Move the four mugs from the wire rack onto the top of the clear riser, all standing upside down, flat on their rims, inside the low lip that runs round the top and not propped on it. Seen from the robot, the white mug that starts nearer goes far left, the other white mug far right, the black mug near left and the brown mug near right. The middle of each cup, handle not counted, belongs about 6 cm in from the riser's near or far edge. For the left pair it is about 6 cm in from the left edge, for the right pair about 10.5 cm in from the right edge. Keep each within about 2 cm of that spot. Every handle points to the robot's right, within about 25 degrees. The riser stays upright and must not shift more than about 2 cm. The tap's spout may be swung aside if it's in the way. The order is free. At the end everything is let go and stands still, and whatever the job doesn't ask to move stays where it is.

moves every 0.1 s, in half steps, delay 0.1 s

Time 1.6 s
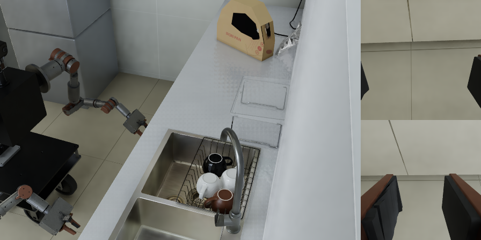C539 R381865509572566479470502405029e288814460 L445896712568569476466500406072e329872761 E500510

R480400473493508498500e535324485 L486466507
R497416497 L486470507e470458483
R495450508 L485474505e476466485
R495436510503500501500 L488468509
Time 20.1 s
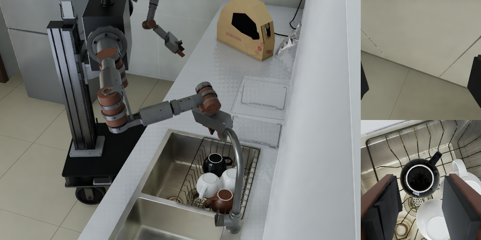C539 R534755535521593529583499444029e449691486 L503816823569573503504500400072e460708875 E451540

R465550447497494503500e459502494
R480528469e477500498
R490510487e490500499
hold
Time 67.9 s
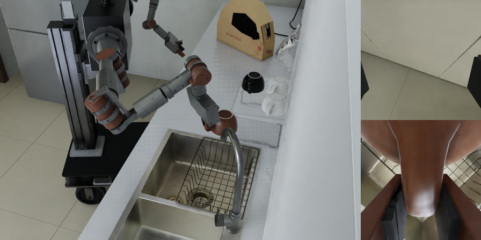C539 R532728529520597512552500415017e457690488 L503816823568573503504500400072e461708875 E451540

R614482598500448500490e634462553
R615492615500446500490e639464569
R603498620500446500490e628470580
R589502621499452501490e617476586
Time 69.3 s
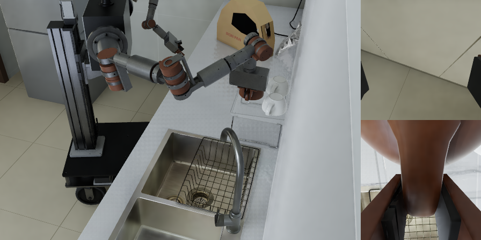C539 R569728571509597523593499464017e501680515 L502816823568573503505500400072e459708875 E451540

R496524501
R496524501
R496526501
R496526501
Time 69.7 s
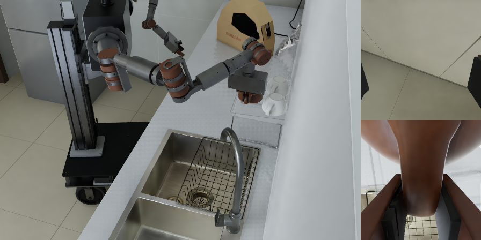C539 R568732572509597522593499464017e500682514 L502816823568573503505500400072e459708875 E451540

R494524500
R497524500
R497524500
R497524500
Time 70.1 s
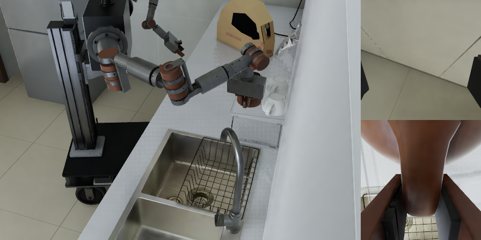C539 R567738572509597522593499464017e499684513 L502816823568573503505500400072e459708875 E451540

R499520499
R500516500
R500510500
R499506499
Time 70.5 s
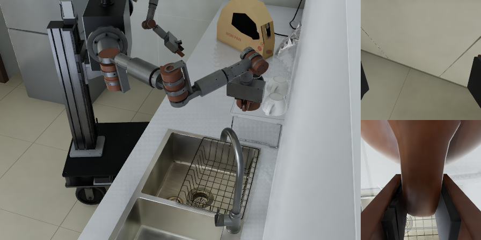C539 R567742572509597522593499464017e499685512 L502816823568573503505500400072e459708875 E451540

R500504500500500500514
R500502500500500500512
hold
hold
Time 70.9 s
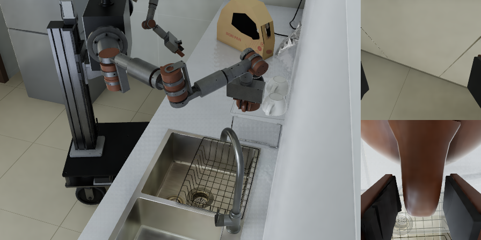C539 R567742572509597523593499464029e499685512 L503816823568573503505500400072e459708875 E451540

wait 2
R497468500
R494440500
R484430502
R475430500
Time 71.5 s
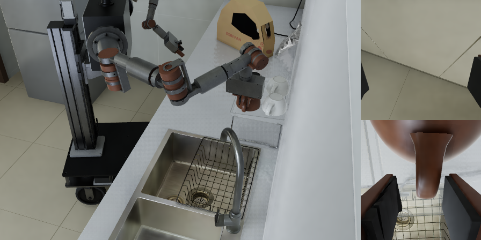C539 R565733572509597522593500464029e498682512 L503816823568573503505500400072e459708875 E451540

R460432501501500499540
R445434500500500500540
R436434500500500500522
R432432498
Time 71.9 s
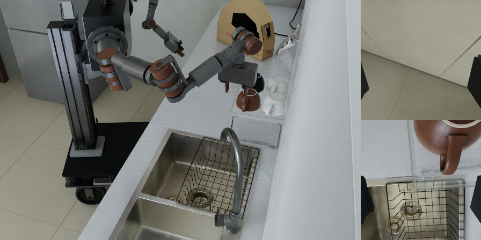C539 R553719572508597522593500464071e494678510 L503816823568573503505500400072e459708875 E451540

R431434497
R431434500
R431434500
R429436499
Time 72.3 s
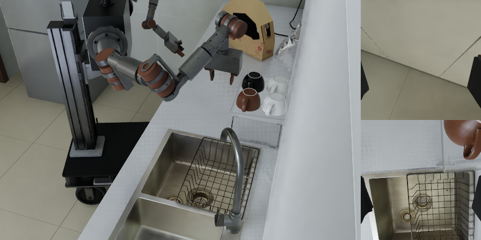C539 R537705572508597523593501464071e489674506 L503816823568573503505500400072e459708875 E451540

R462462499
R494490500
hold
hold
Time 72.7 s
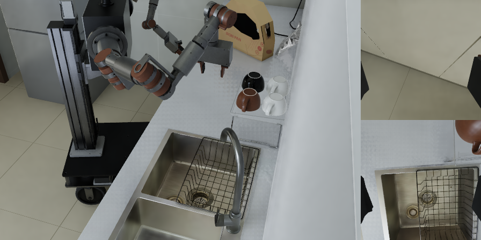C539 R532700572509597523593500464071e487672505 L503816823568573503505500400072e460708875 E451540

hold
hold
hold
hold
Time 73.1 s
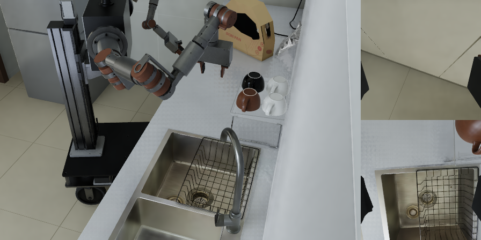C539 R532700572509597523593500464071e487672505 L503816823568573503505500400072e460708875 E451540

hold
hold
hold
hold
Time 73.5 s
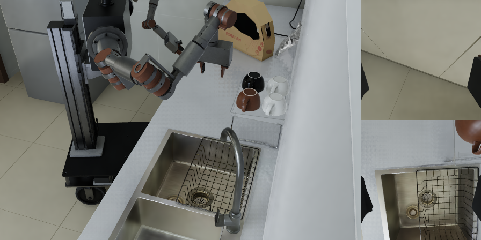C539 R532700572509597523593500464071e487672505 L503816823568573503505500400072e460708875 E451540

hold
hold
hold
hold
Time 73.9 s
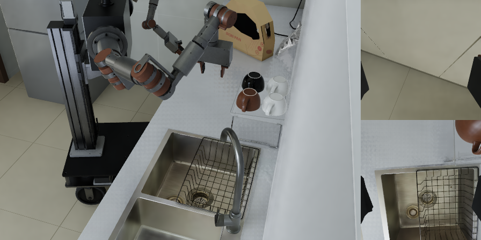C539 R532700572509597523593500464071e487672505 L503816823568573503505500400072e460708875 E451540

done
